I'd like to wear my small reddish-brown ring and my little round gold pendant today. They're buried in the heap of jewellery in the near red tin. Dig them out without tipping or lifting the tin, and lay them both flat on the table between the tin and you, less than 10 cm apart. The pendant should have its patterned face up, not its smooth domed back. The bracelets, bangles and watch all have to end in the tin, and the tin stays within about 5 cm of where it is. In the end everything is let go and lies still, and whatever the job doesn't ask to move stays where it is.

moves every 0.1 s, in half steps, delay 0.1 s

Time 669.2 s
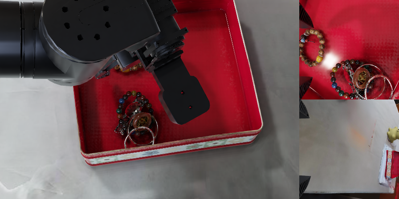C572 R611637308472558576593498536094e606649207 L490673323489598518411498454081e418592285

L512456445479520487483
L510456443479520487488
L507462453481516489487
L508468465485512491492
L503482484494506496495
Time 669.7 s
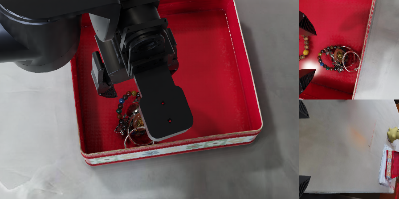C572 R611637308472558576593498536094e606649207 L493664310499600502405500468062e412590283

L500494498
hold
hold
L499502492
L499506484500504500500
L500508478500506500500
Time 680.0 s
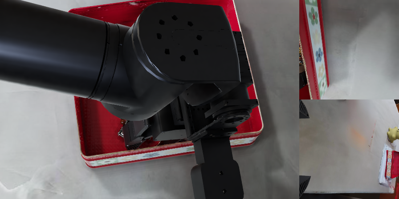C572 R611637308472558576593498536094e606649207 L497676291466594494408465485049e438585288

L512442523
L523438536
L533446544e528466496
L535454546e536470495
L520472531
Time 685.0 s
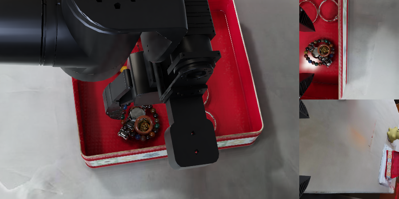C572 R611637308472558576593498536094e606649207 L495670301478598496404478483076e426585287

L494524496499500508500e520496503
L496526496e512496501
L494524500
L496526498
L496524496
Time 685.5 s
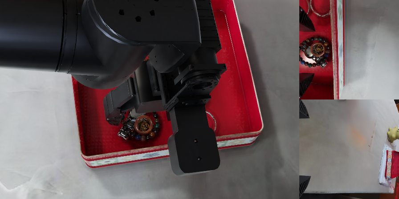C572 R611637308472558576593498536094e606649207 L494675301475597496405475483076e429586287

L496520496
L500510498498500500487
L500502498498500500487
L502498498500500500472
L502498498500502500478
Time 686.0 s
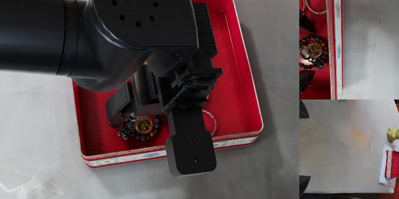C572 R611637308472558576593498536094e606649207 L494678300475597495405474483062e430587288

L500500500500502500484
L500500500500500500484
L500500500500500500484
L504480496
L508462493
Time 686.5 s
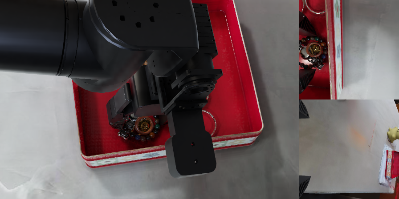C572 R611637308472558576593498536094e606649207 L494677300474597495405474484062e430586288

L521448519
L527446540
L530452552
L528460550
L516478529
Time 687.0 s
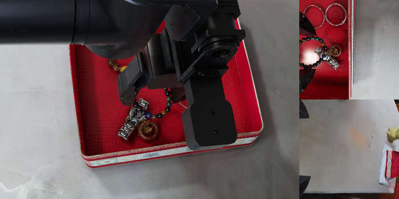C572 R611637308472558576593498536094e606649207 L499665308474597495405474484062e434583288

L507492510e512488499
Le506490500
hold
hold
hold
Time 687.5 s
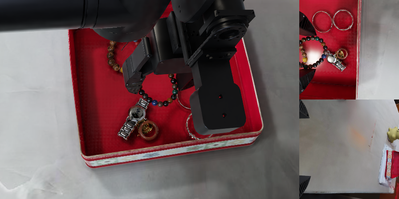C572 R611637308472558576593498536094e606649207 L500664309475597495405474484062e436584288

L519520519501494492490e504516504
L559562564508480469490e509554507
L575594599511470457490e511584507
L552582581506474468490e508574503
L521540535501486486490e504536502
L506508506
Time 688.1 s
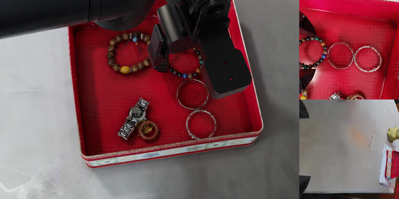C572 R611637308472558576593498536094e606649207 L512679326499600500406499466062e438594289

L504498500
hold
hold
L502506500
L502514500
L502512498500500500514
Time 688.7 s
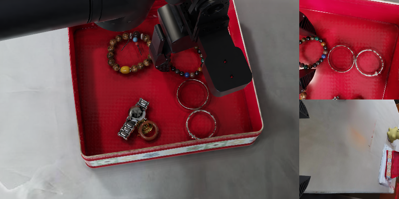C572 R611637308472558576593498536094e606649207 L513679327500600500406500466062e438595289

L500510496500500500509
L498508496498500500507
hold
hold
hold
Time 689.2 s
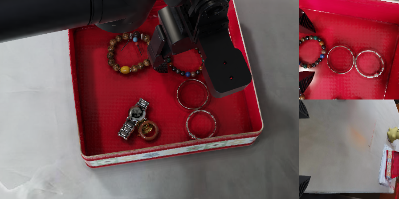C572 R611637308472558576593498536094e606649207 L513680326500600500406500466070e438596289

hold
L496480494500504500500
L491460491500506500500
L474444472502518500475
L458442449502532500475e433474491
L458448449502532500466e435480489
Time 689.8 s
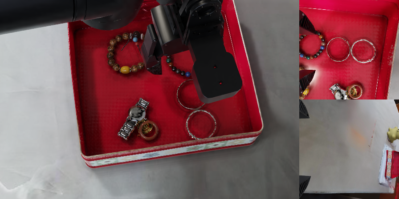C572 R611637308472558576593498536094e606649207 L507672320499600500402499479052e432592288

L467456454500526498478
L482476477500514498487
L496490494502504498495
hold
hold
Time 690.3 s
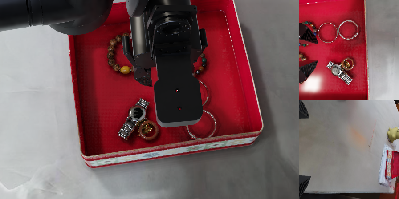C572 R611637308472558576593498536094e606649207 L503666314500600500400500490031e423589286

L500498504
L500498504
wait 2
L498498500500504500500e500500500
L496498494500516500500e500498500
L493498486500532500500e498498500
L487500483500540500500e496498498
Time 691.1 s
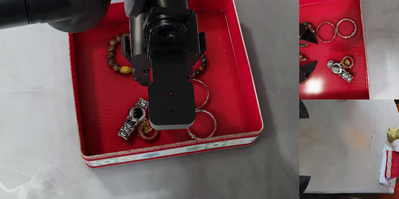C572 R611637308472558576593498536094e606649207 L502666312500600500400500503031e423589286

L481502481500540500500e496500498
L479502483500534502500e494500498
L485500489500522502500e498500498
L494500494500510500500e498500500
hold
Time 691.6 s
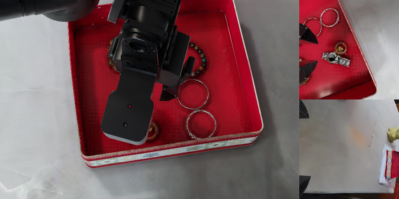C572 R611637308472558576593498536094e606649207 L499666309500600500404500528031e423589286

hold
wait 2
L498506498500508500500
L496510498500516500500
L494516498498522500500
L494522496498526500500
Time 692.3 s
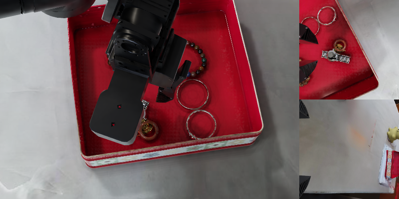C572 R611637308472558576593498536094e606649207 L498668309500600500407500538031e423590286

L496524498500520500500
L498524496500514500500
L500524496500508500500
L502524498
L502516498
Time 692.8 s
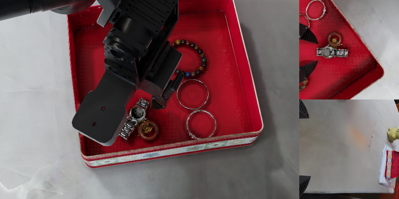C572 R611637308472558576593498536094e606649207 L497673308500600501412500548031e425592287

L502514498
L502518498
L500518496
L500516496
L500516498
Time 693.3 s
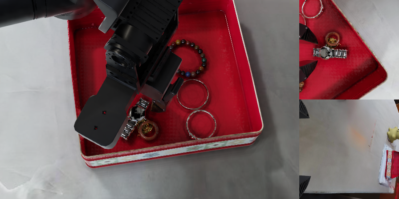C572 R611637308472558576593498536094e606649207 L497676308501600501412500548031e425594287

L500512498
L500508498498502502470
L502504498498502502470
L502504498500500500479
L500502498500500500481
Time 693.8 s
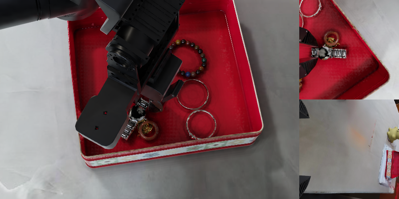C572 R611637308472558576593498536094e606649207 L497678308500600500413500549021e426595287

L500502498500500500481
L500502498498500500481
L494498500
L488494503
L480486507
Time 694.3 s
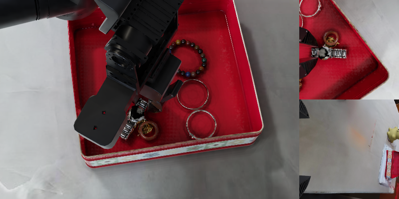C572 R611637308472558576593498536094e606649207 L496677308500600499413500549021e425594287

L474482508
L482488505
L494496502
hold
hold
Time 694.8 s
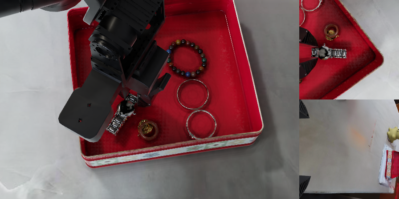C572 R611637308472558576593498536094e606649207 L492675310500600499413500549021e422593286

hold
L490502501
L482506503
L478508506
L480510503
L482514501
L488516501
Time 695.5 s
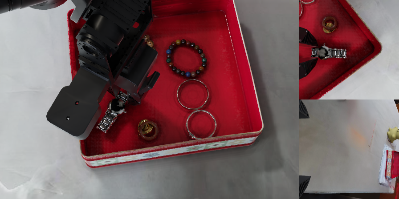C572 R611637308472558576593498536094e606649207 L488676311500600500413500549021e420594286

L494512498500500500514
L498506498500500500512
L498502498500500500510
hold
hold
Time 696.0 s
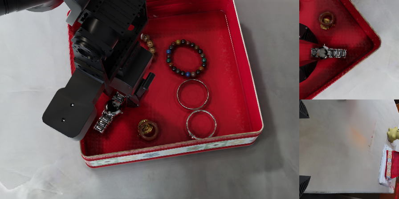C572 R611637308472558576593498536094e606649207 L487678311500600500413500549031e419594285

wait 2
L502480498500496500500
L504460494500492500500
L511456487500480500500
L517464479500468500500
L518472471500464502506
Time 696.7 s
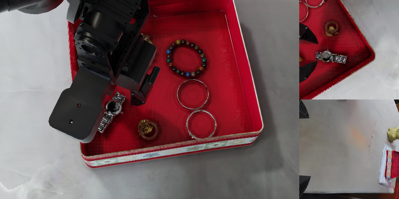C572 R611637308472558576593498536094e606649207 L490670308500600499406501535031e416591284

L518474469500464502506
L516476473500470500507
L512478477502474500500
L507486487502486500500
L502496494
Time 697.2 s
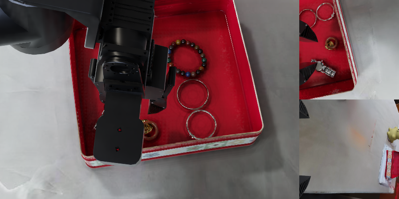C572 R611637308472558576593498536094e606649207 L493665302500600500401500511039e413588283

L500498502
L500498502
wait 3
L502500500e502500502
L508504497498494500500e506500502
L514508495498486500500e510502503
L518512495496478502500e514502505
L521516490496474502500e519504507
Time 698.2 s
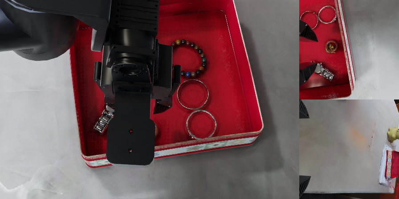C572 R611637308472558576593498536094e606649207 L495665303500600499400500503039e414588283

L521520488496470504500e521506509
L517524485494468506500e521506509
L513526485494466506500e523506508
L507526485497464508500e523506508
L503526484497466510500e525506508
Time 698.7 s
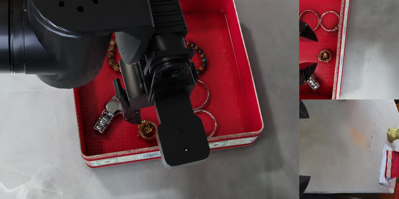C572 R611637308472558576593498536094e606649207 L499671301496600495405495469039e419589285

L499526480497468510500e525506508
L495526482497470510500e521506507
L493522482499474510500e520506505
L491518485499478510500e516504505
L491514487499484508500e512504503
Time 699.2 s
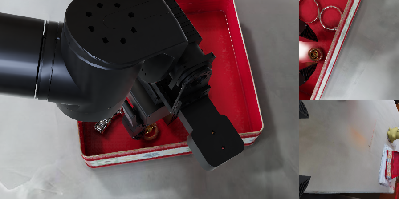C572 R611637308472558576593498536094e606649207 L498675297489599492417486445039e424590287

L493510492498490504500e508504501
L498506494e502502502
L500504496
L500504498
L500504498
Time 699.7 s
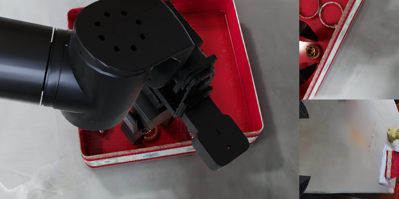C572 R611637308472558576593498536094e606649207 L497676296488599490420484442039e425590287

L500504496
L500502498
hold
L500502498
L500502498
L500502498
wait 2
L500504498
L500506498
L500508500
L500508500
L500508502
L500506502
L500506502
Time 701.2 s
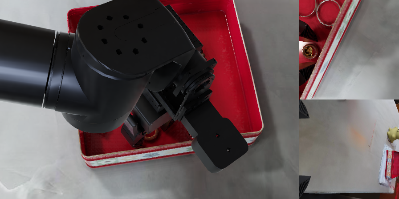C572 R611637308472558576593498536094e606649207 L497678296488599490420484442039e425591287

L500506500
L500508500
L500500500
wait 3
L500500500500500500477
L500500500500500500477
L498502500500500500483
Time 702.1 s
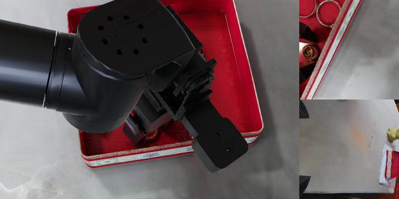C572 R611637308472558576593498536094e606649207 L498678296488599491420485442029e425591287

L498502498500500500489
L498502498500500500489
L498502498500500500489
L498482500
L498460500
L500426504
L502404504
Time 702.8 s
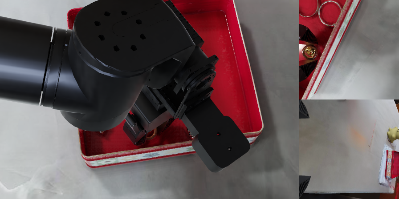C572 R611637308472558576593498536094e606649207 L497672295487599489420483442029e424588286

L503402484506502494490
L503410462507506489490
L501424436509512487490
L503434426511512485490
L503446430511512485490
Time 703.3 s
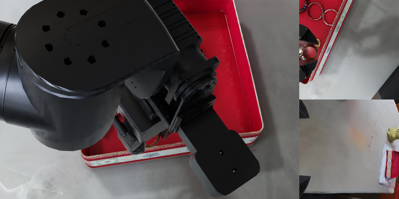C572 R611637308472558576593498536094e606649207 L497651283495600495416493446029e418579283

L502452444509510487490
L500472470506506494490
L502488494
hold
hold
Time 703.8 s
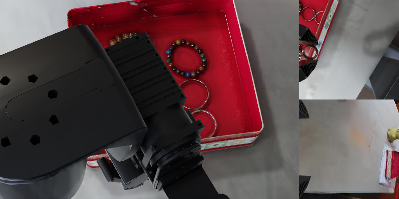C572 R611637308472558576593498536094e606649207 L498645276500600499413500450029e416579282

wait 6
L502542504e505522508
L502634502500498500490e518572521
L494706476e528612526
L487678455492502507490e525600518
L487586463494504504490e513550507
L495522484
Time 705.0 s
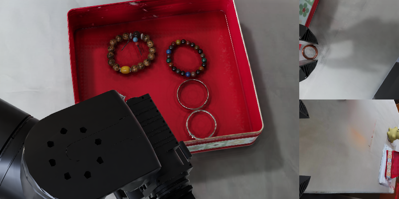C572 R611637308472558576593498536094e606649207 L498677274500600500413500450029e419593285

L498502496
L498502496
L498502496
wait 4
L500508498
L500514500
L500510498498500502514
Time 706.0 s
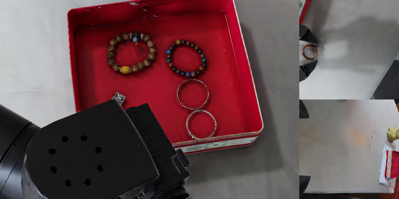C572 R611637308472558576593498536094e606649207 L498678274501600500413501450029e419594285

L500504498498500502511
L502502498500500500508
hold
hold
hold
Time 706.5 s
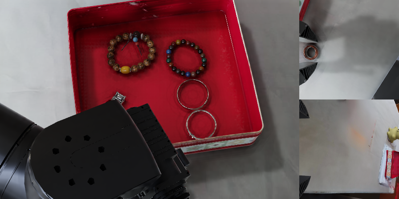C572 R611637308472558576593498536094e606649207 L498679274500600500413500450038e419594285

hold
L500482498
L500462498
L502432504
L502412506
L503410520502510498500
L502418532502522498500
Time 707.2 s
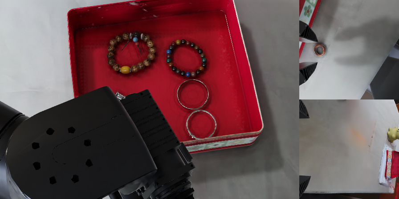C572 R611637308472558576593498536094e606649207 L498663274500600499411499454038e417588284

L499440544502526498500
L499456548502528498500
L497470542502522500496
L498476534502518500500
L499486520500510500500
